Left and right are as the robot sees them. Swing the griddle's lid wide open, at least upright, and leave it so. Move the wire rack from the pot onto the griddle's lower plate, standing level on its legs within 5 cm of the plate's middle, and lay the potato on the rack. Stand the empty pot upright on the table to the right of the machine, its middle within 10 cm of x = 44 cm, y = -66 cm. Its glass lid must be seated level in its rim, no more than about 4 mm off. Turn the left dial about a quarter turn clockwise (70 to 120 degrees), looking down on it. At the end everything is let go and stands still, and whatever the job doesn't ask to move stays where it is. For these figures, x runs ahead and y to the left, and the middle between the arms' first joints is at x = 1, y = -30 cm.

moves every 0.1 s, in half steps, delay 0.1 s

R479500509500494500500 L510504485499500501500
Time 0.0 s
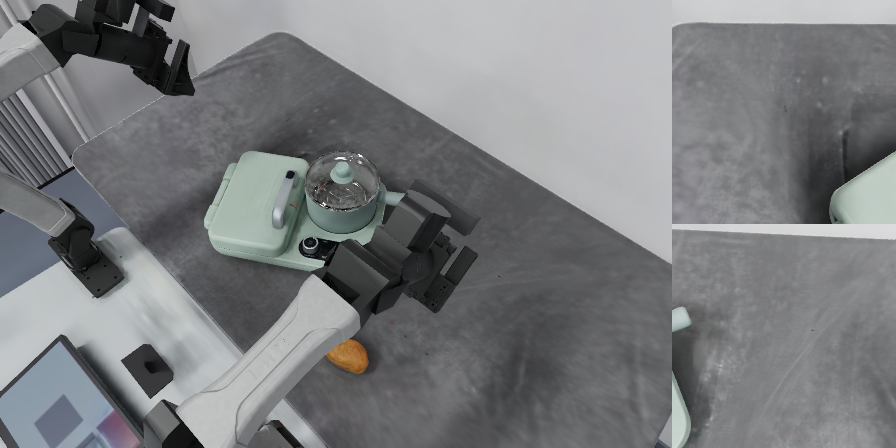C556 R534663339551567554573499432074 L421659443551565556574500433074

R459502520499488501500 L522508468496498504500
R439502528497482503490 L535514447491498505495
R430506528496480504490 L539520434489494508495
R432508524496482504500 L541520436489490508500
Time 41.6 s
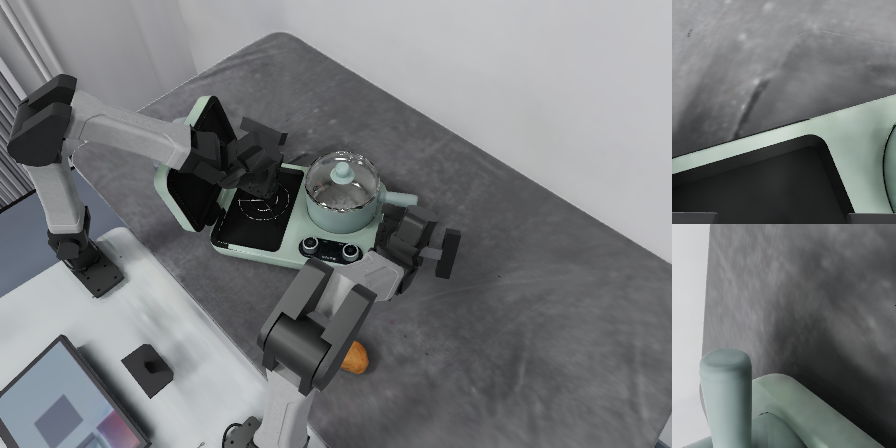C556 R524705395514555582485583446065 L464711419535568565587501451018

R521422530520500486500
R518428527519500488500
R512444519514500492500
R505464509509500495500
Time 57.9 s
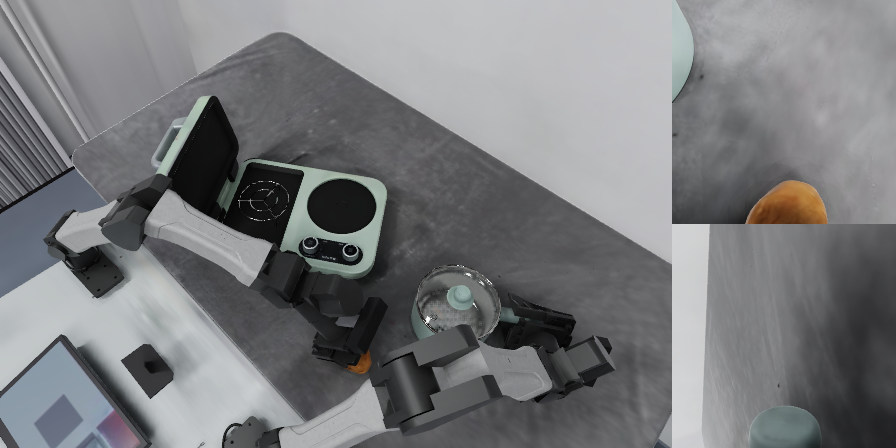C556 R584717351516548586489588453056 L507725328557578473457500410045

L504372499496500487490
L510366496495500483490
L509382497495502483490
L509396497495502483490
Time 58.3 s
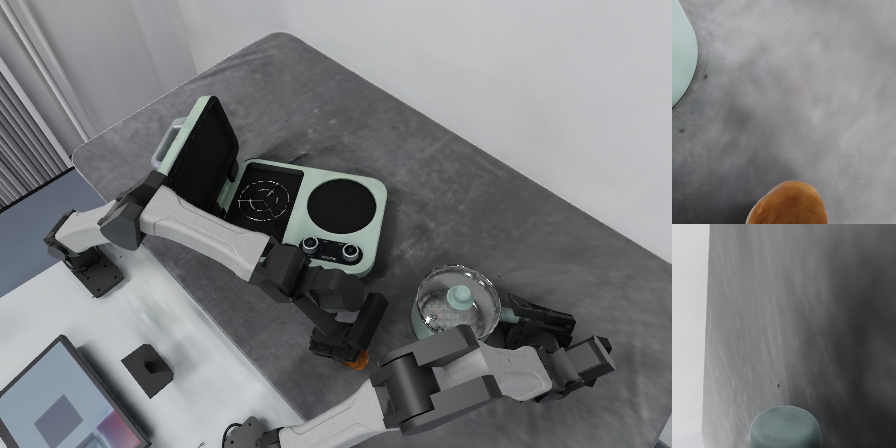C556 R584717351516548586489588453056 L506719328555579473457500410045

L507410499495500486490
L506418500495500486490
L507418499495500486490
L506420500495502486490
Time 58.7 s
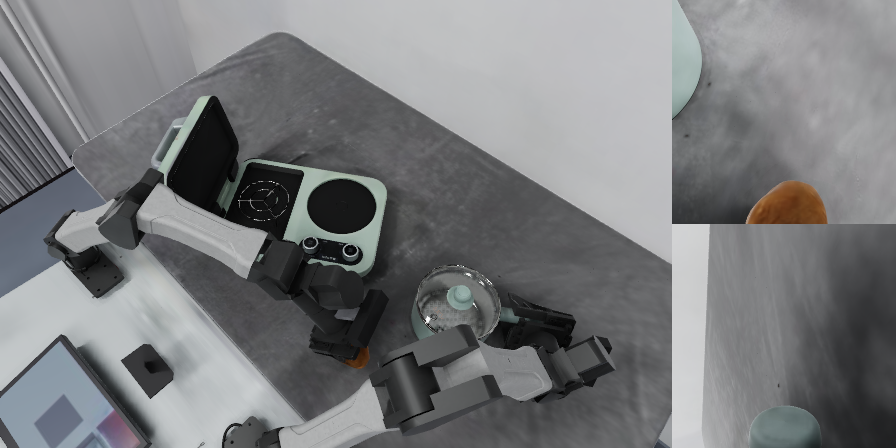C556 R584717351516548586489588453056 L506717327555579473457500410045

L506426500496502487490
L506442500496502490490
L503470500
hold
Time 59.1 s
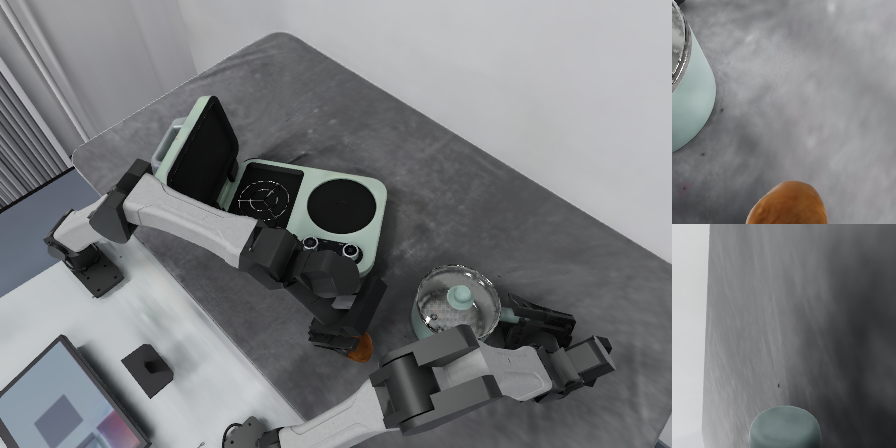C556 R584717351516548586489588453056 L507706327561574471457500410045

L497514503
L499514504
L499514504
L499514504
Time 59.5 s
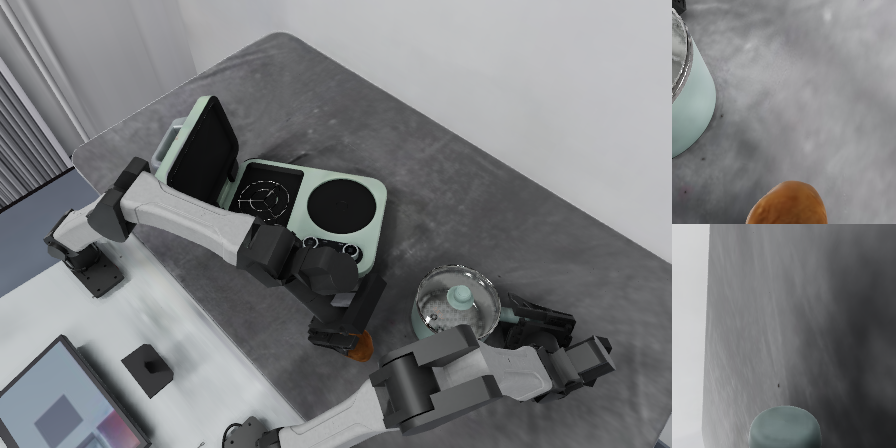C556 R584717351516548586489588453056 L507705327561574470456500410045

L500512503
L500512503
L499512501
L499512501
L499512501
L497506523501494501490
L494500542501490501490
L489490566500486500490
L491464589499480496490
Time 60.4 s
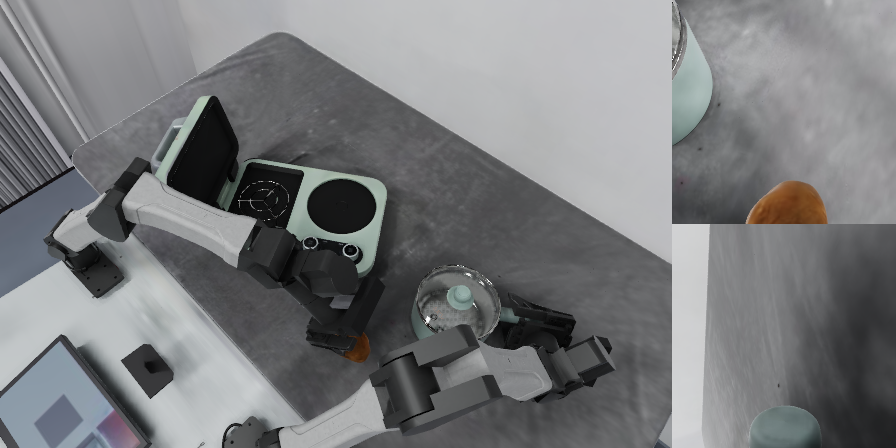C556 R584717351516548586489588453056 L505709328558576471456499410045

L498436599499476490490
L503432569497482489490
L499440565497482489490
L489454569497480491490
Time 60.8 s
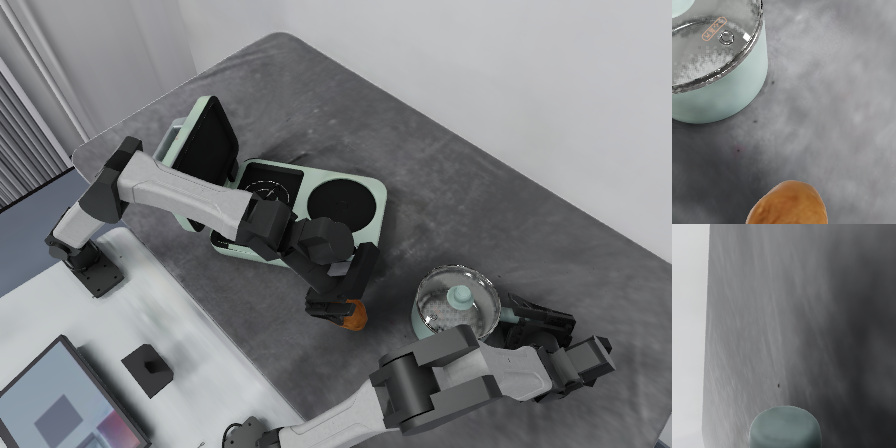C556 R584717351516548586489588453056 L505705342561576477464500407045

L479462582500478494490
R499496496 L478460596499474493490
R497492491 L478454599497472491490
R496488490 L475452596497472491490
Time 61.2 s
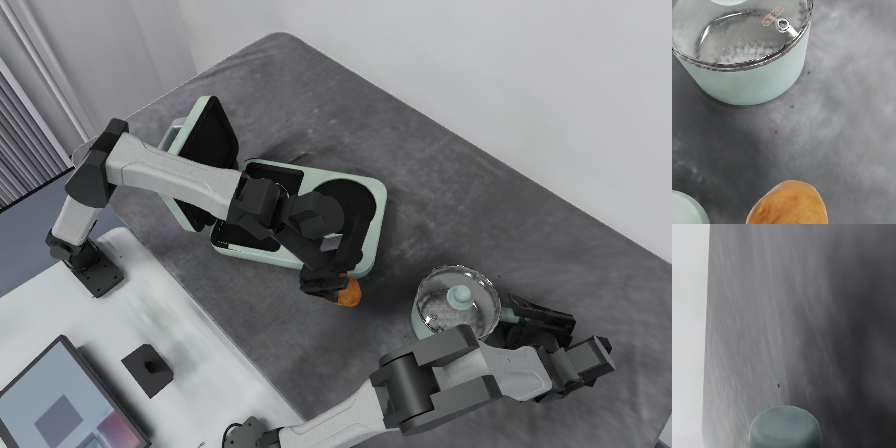C556 R584717351516548586489588453056 L501702353563575481472500404045

R496488493 L483460563499478493490
R495476483 L479466562499478493490
R495464472 L470472567499478493490
R495454463 L460472580499474496490
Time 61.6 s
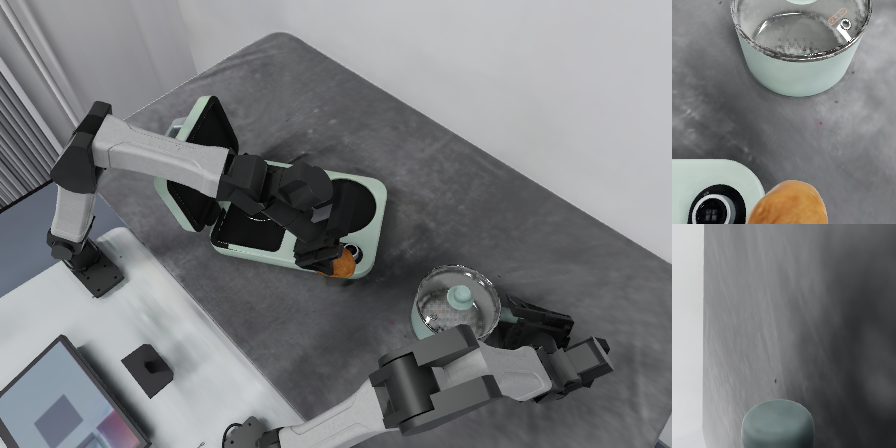C556 R583717351515549586487587453056 L498699364566574487481500402045

R502458468500498492500 L475470566499478493490
R501458460500498492505 L473468565499478493490
R498460455500498492505 L463472566499478493490
R498452446502498490500 L452474577499474493490
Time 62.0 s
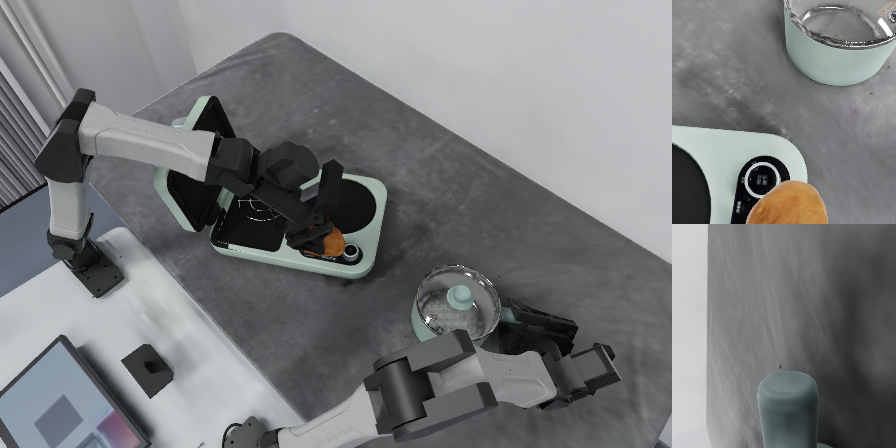C556 R582713346514549586485587452059 L493697374568573493490501401045

R498442452500492486500 L447474584499472493490
R495440463499486482500 L446474582499472493490
R500436477499482473500 L445478578499472493490
R513440488502486470500 L462482553500478494490
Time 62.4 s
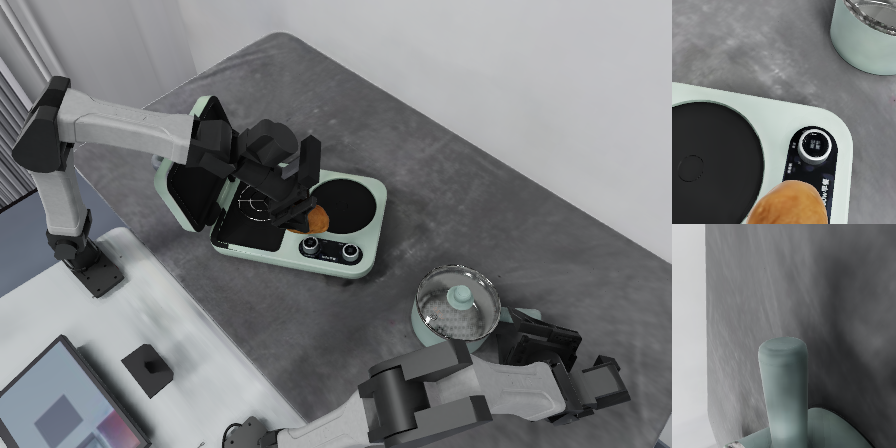C556 R578709339510551585484586451061 L485695386569572500500500400045

R516430490501482466500 L458486552500478494490
R510426490499480467500 L448490556500476494490
R509422492501476463500 L434492567499472496490
R513438493501482466500 L455488551500476494490
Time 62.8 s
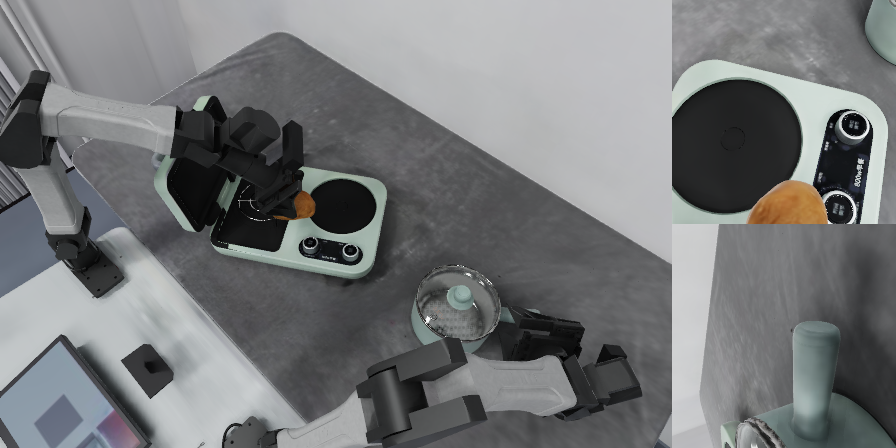C556 R577703338506551586494586449061 L477694394569572507509500400045

R506436497501478463500 L455490549500476494490
R496432501499474465500 L447500551500476494490
R494430503499472462500 L440504553499476496490
R486426511501466455500 L447514548499478499490
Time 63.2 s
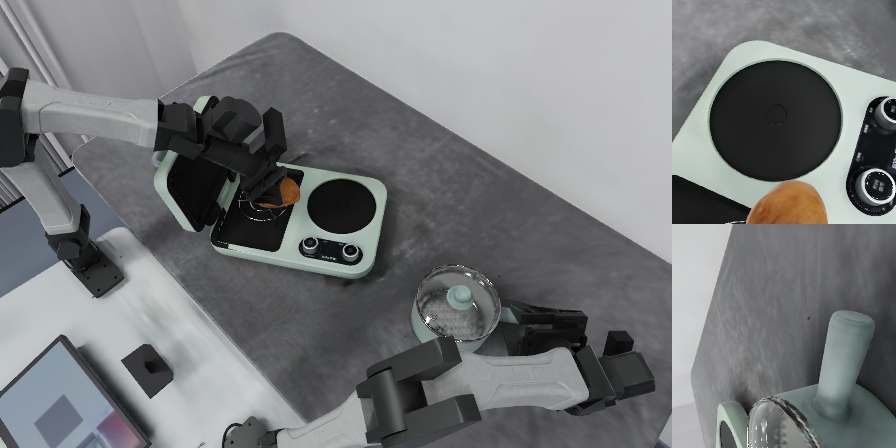C556 R576696337501552585506585448061 L469694402569571514519500402045

R467428521500460453500 L457522539497480503490
R451426530498456452500 L470538526496484507490
R447424534500454448500 L481546518496488510490
R447430531501454446500 L490546510496490510490
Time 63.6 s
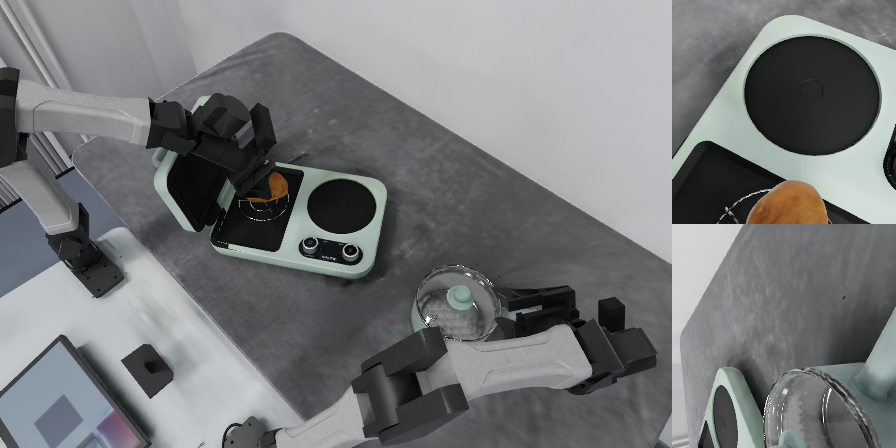C556 R568689341491553584525583450061 L463698407566573517526500403045

R447438529500454448500 L491550508496492513490
R446452527498454449500 L491548508496492513490
R444462529497456450500 L491540508496492510490
R441474529497456450500 L491530508498492507490
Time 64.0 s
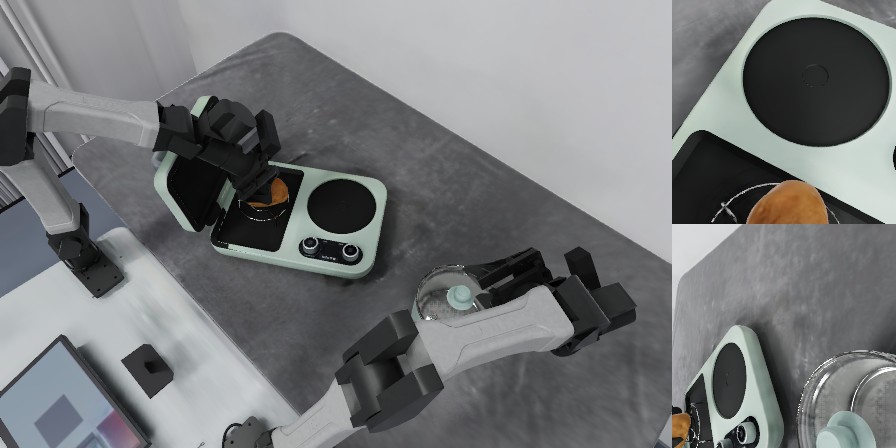C556 R557681347481556581550577459061 L463702407563576517526500403045

R440482527498456452500 L491522508499492504490
R436496526497456456500 L491520508499492504490
R432510521494456462500 L491520508499492504490
R432522521491458464500 L491520508499492504490
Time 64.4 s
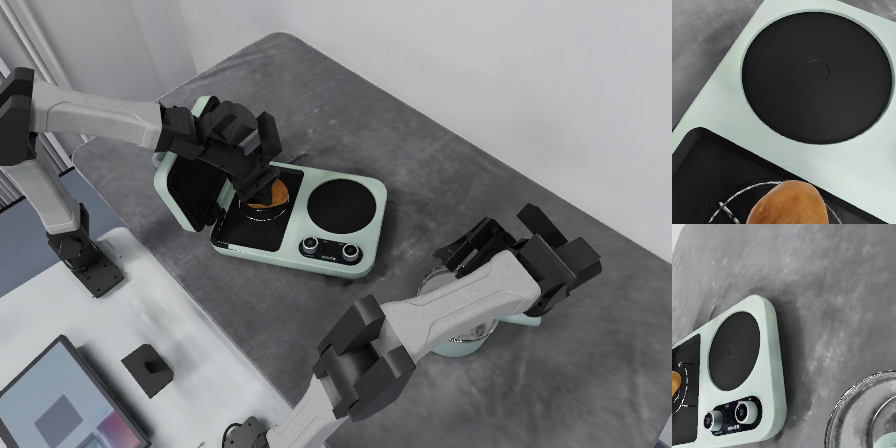C556 R546679353474560576572564474061 L463703407562577516526500403045

R435524521492458463500 L491520508499492504490
R437520521494458462500 L493518507499494504525
R440518521495458460500 L494510506500494503525
R440518521495458460495 L497506503500496500524
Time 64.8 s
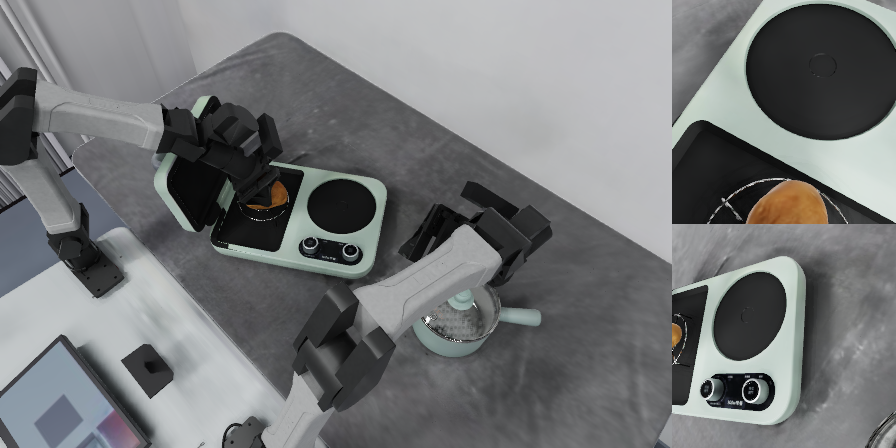C556 R533682359467566567585552490061 L462705408561578517528499404055

R440520521494458462495 L499504501
R442520523494458462500
R444522523494458462500
R446522522497458462500 L500486500501502496500
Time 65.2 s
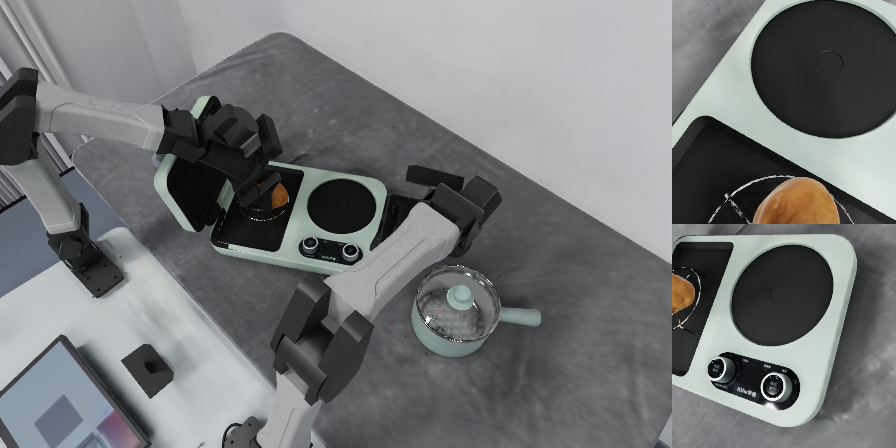C556 R520686364463573557592539510055 L462706408560578518530499405070

R446520522497460462500 L500472500502502493500
R446518522497460462500 L500444500505502485500
R446518522497460462500 L501414499508502476500
R449518522495460463500 L501388499509502472500
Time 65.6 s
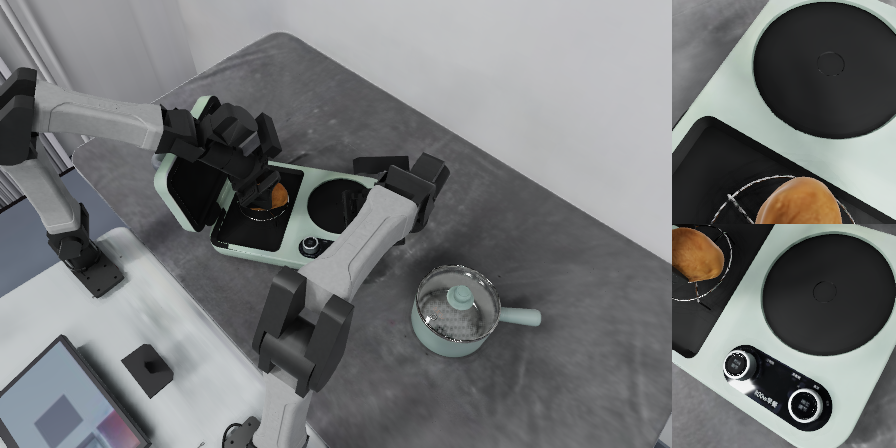C556 R508690370462580547592525531055 L461704409561577519530499405070

R450518520495460463500 L500380500510502471500
R474512514498472472500 L500410500507502479500
R481514512499476473500 L500408508506498486500
R483516517498476474500 L497398517504496490500
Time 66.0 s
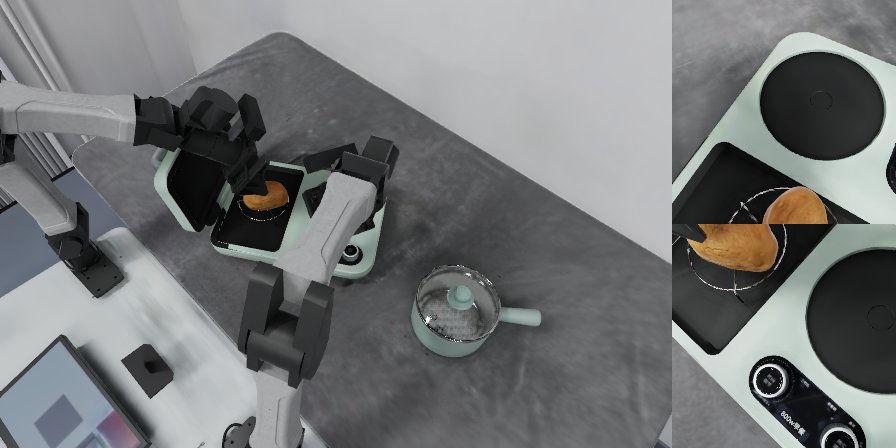C556 R498692373465585539586514549055 L461693408568570521530499405070

R478518515496476473500 L501380524504494487500
R473518518496474476500 L498370524506494483500
R481518515496478479500 L491376520506496483500
R493518515496484482500 L487388515506496486500
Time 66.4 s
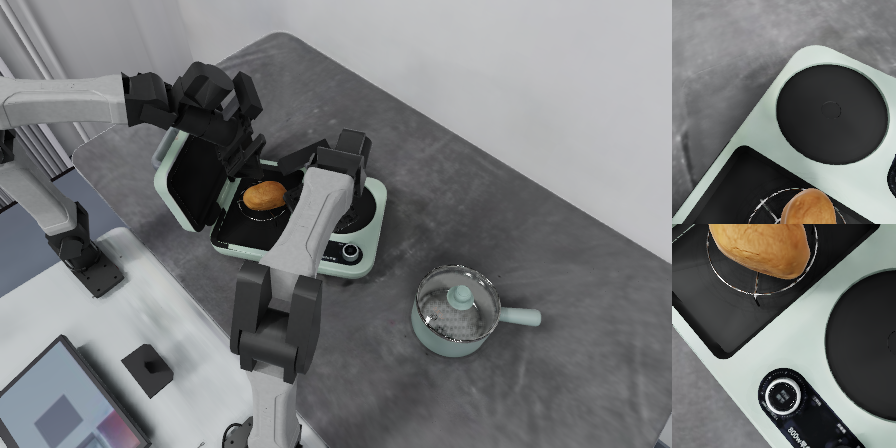C556 R492693375469588534580506559055 L459682412567571524534500406070

R498518516496486484500 L490398513506498486500
R503514514497490489500 L494418506506500486500
R508510514499494490500 L494428503504500487500
R511504512500496492500 L490432501504500490500
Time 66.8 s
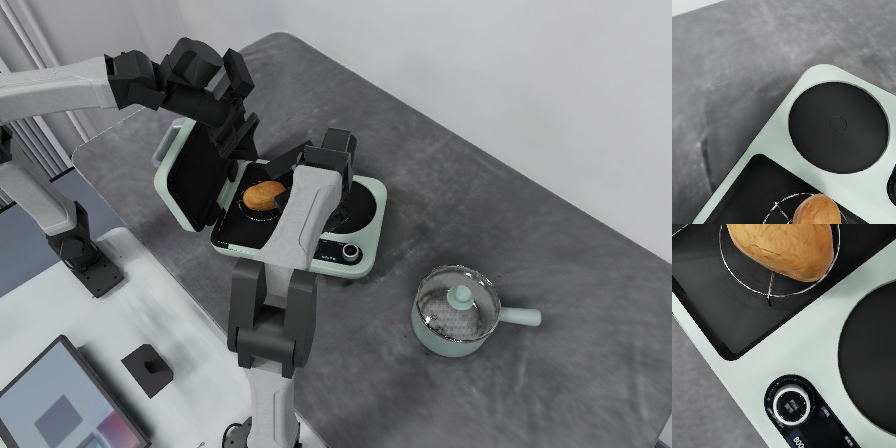C556 R489695376471590531577503564055 L457673414567569526536500407070

R510504513500496492500 L490430501506500489500
R510504513502496493500 L493432501504500487500
R510502513500496494500 L490436501504500487500
R508502511 L490436501504500487500
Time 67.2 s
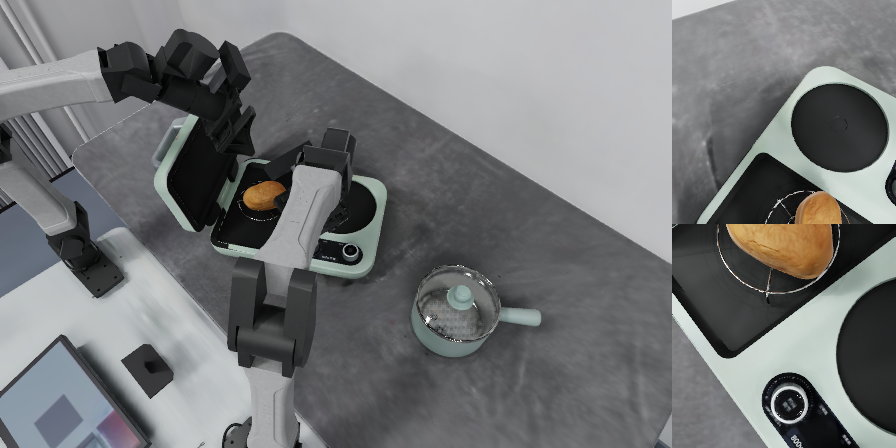C556 R490695376472591531577502564055 L456670415567570526537500407070

R505500509 L492436500506500489500
L493436498506500489500
L493442498504502487500
L494448497503502489500
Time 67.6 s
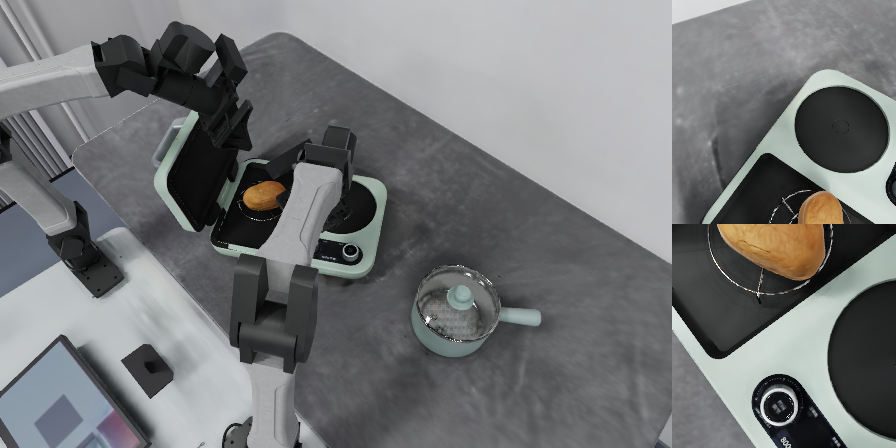C556 R491696378473591531576500565055 L455667415567569527538500408070

L494454497504502490500
L496454496504502490500
L499454496506502489500
L497454494506502489500
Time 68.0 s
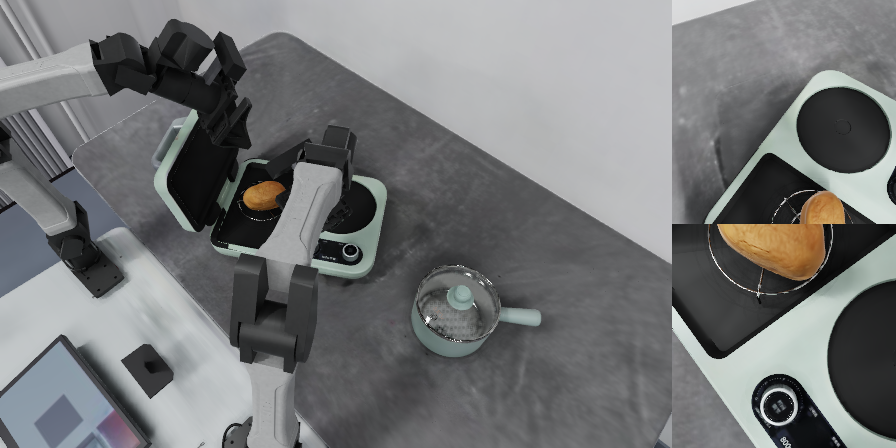C556 R491696378473591531576500565055 L455666416567569528539500408070

L497460494504502490500
L499474496502502493500
L501490496
L500504497
